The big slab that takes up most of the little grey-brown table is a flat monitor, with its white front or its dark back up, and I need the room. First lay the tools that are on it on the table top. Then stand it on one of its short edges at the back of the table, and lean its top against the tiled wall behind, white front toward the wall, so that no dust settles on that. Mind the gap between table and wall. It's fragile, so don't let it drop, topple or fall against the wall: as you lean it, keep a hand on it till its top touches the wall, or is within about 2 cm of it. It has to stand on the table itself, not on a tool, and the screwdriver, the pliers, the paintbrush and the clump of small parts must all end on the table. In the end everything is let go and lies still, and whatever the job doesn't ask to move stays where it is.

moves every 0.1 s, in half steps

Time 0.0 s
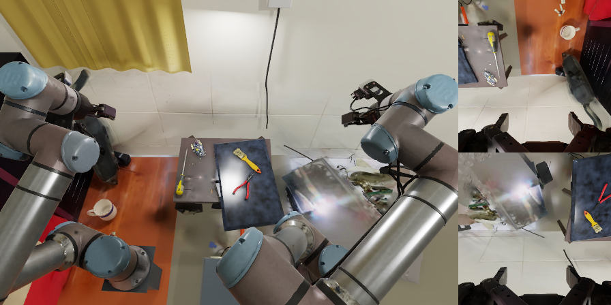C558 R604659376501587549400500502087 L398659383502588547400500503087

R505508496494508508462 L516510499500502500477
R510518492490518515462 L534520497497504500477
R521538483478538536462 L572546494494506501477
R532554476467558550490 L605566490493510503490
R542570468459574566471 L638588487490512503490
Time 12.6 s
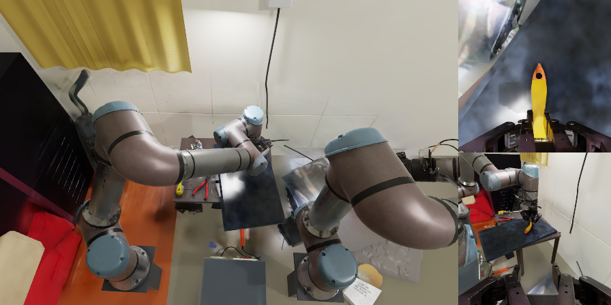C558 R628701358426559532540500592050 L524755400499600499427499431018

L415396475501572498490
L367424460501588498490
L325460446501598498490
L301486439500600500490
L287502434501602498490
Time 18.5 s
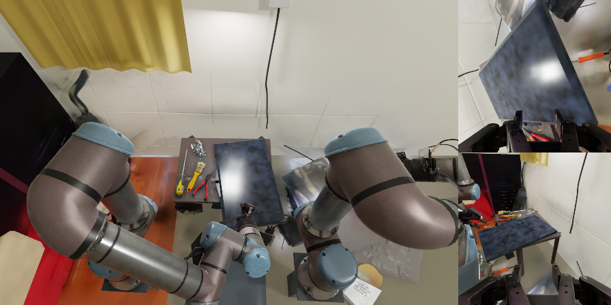C558 R628701358426559532540500592050 L515741333490566574471570434050

L629584382639460441500
L607616406644474447500
L584624429633484456500
L563626449620494464500
L547608464597500473500
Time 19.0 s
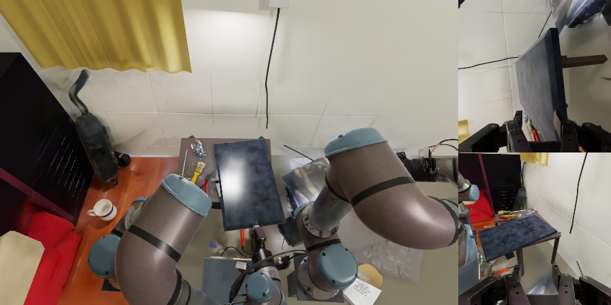C558 R628701358426559532540500592050 L527751323483524596494596474050

L534584475571504482500
L521558483547506489500
L513532492526506494500
L506516495512504496500
L504508498
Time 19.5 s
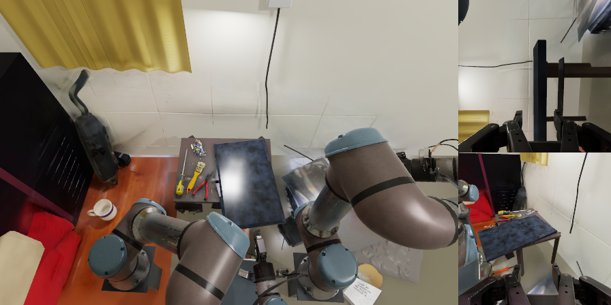C558 R628701358426559532540500592050 L530759321486501599500600499050

hold
hold
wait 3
L497498518
L496498537
L492498560
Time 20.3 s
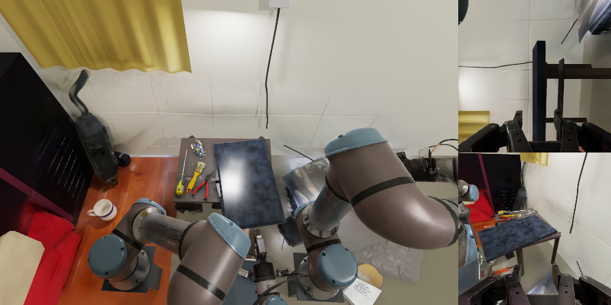C558 R628701358426559532540500592050 L530760322487500599500600500050

L488498580
L487496581
L488496580
L489496561500498500460
L493496541500498500460
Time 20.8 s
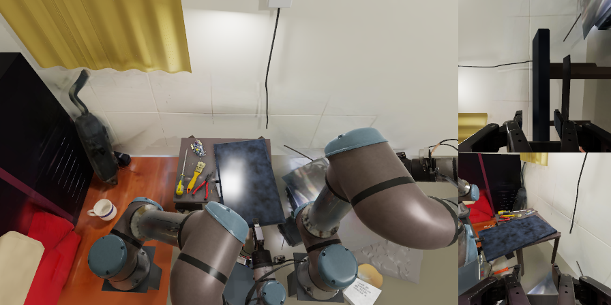C558 R628701358426559532540500592050 L529760333487500599500600500050

L494498525500498500460
L497498515
L499498509500500500463
L498498506500500500476
L499484504496500499476
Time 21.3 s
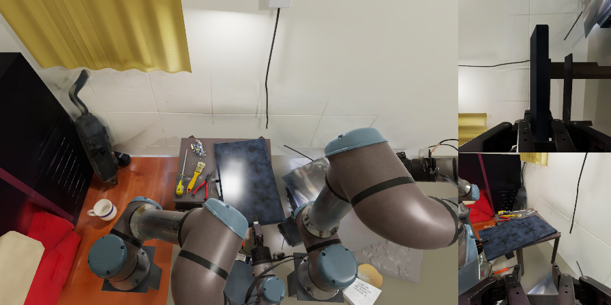C558 R628701358426559532540500592050 L528760335487500599500600500024

L498470503491500499476
L498436506482500497490
L498408510473500496490
L496372519462500495490
L495344528453500494490
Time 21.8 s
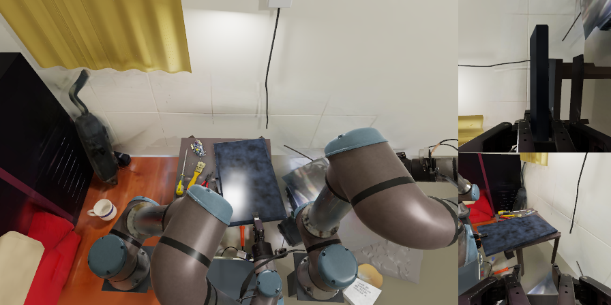C558 R628701358426559532540500592050 L528752336487508599501600492024

L493324541449500493490
L491314552444500493490
L487310564442500491490
L486310576441500490490
L482314588441500490490
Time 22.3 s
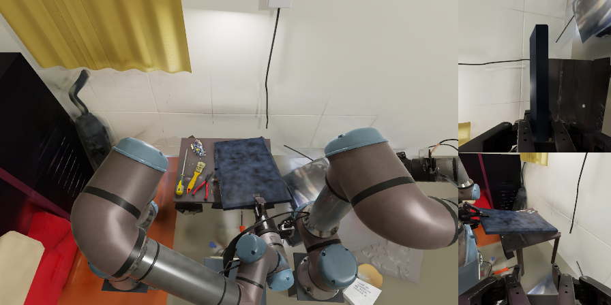C558 R628701358426559532540500592050 L527723344487538592505592462024

L483318598441500490490
L482324609441502490490
L481328618441502490490
L480336630441502490490
L479344639439502489490
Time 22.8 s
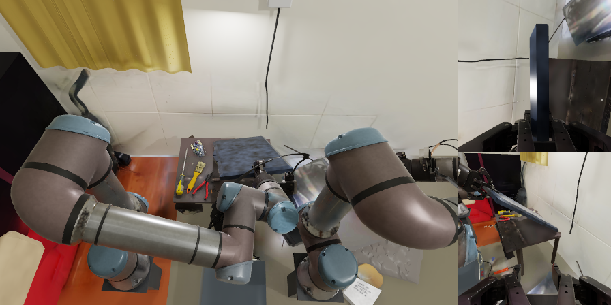C558 R628701358426559532540500592050 L525698360488565575508576436024

L477354648440502488490
L476362656440502488490
L476374664442500489490
L475384668442500489490
L477398669444500490490
